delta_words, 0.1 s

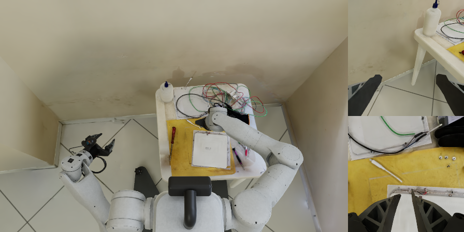R 162 1188 475, -10 96 27, 99 12 -5, 22. L -359 1110 379, 33 57 75, 92 -1 -39, 82. Camera 1295, -1 91 41, 100 1 0

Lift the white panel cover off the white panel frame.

R right 6 down 18 near 7 tipnear 4 tipright 2 open 2
